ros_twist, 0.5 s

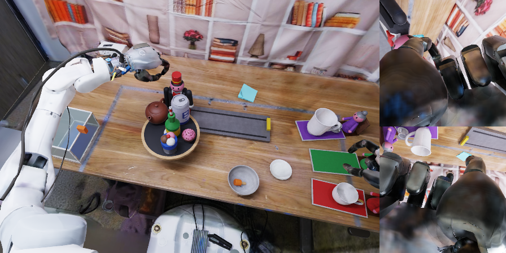R 391 -372 270, 43 64 -63, -90 35 -26, 35, tips 42 -145 239, 43 -189 239, 36 -145 142, 59 -145 137, 72 -151 118. L 639 231 256, 37 -22 -90, 78 -46 43, 0, tips -35 171 215, -38 178 216, -21 160 127, 2 159 126, 18 171 111. Camera 30 28 884, 54 9 -84, 16 -99 0

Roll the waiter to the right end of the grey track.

right_twist: {linear: {x: 0.000, y: 0.000, z: 0.000}, angular: {x: 0.00, y: 0.00, z: 0.00}}
right_gripper: {position: 0.036}
right_thumb: {thumb_x: 0.000, thumb_y: 0.000, thumb_z: 0.000}
right_index: {index_x: 0.000, index_y: 0.000, index_z: 0.000}
right_middle: {middle_x: 0.000, middle_y: 0.000, middle_z: 0.000}
right_ring: {ring_x: 0.000, ring_y: 0.000, ring_z: 0.000}
right_little: {little_x: 0.000, little_y: 0.000, little_z: 0.000}
left_twist: {linear: {x: -0.003, y: -0.035, z: 0.000}, angular: {x: 0.00, y: 0.00, z: 0.00}}
left_gripper: {position: 0.000}
left_thumb: {thumb_x: 0.000, thumb_y: 0.000, thumb_z: 0.000}
left_index: {index_x: 0.000, index_y: 0.000, index_z: 0.000}
left_middle: {middle_x: 0.000, middle_y: 0.000, middle_z: 0.000}
left_ring: {ring_x: 0.000, ring_y: 0.000, ring_z: 0.000}
left_little: {little_x: 0.000, little_y: 0.000, little_z: 0.000}
